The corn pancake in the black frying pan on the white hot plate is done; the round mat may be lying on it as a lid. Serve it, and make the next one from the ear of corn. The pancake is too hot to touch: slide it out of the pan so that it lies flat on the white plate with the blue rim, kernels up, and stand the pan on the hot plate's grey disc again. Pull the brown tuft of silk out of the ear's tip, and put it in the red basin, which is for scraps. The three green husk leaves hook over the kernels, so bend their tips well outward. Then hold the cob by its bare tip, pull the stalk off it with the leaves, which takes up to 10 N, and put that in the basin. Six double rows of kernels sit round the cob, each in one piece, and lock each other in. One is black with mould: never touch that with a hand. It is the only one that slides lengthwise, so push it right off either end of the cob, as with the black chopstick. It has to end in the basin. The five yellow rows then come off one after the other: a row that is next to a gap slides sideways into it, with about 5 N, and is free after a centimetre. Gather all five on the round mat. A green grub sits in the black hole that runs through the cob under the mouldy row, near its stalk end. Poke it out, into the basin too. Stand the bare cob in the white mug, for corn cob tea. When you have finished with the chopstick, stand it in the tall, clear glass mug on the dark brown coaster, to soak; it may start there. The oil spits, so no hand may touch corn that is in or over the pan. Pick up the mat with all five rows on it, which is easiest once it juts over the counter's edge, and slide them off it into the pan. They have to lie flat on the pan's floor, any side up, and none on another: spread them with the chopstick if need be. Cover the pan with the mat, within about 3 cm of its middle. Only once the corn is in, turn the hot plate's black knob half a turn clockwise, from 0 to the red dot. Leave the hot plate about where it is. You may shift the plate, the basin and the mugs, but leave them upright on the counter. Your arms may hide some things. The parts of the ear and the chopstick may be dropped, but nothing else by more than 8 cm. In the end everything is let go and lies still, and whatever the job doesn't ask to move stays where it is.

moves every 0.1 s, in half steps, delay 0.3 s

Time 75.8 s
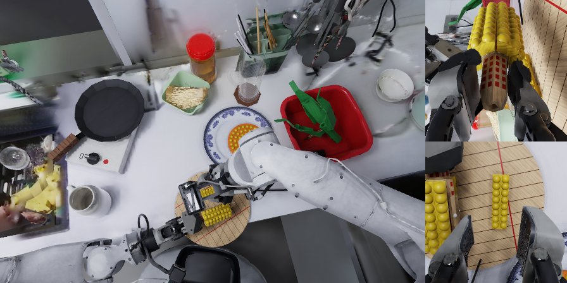C571 R498687280454588488465495594040e591616244 L493693265592507538493600498022e373640229

R516506466495498497500 L498498502502498498490
R507504484
R503504493
hold
hold
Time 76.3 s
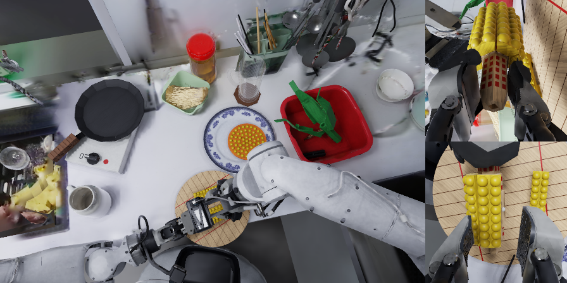C571 R502686270456588483465501594040e596612241 L493694264592504540496600499022e373641229

R503510495500500500493
R502516491500502500493
R502518489498502500495
R500514492
R500510498
R500504500
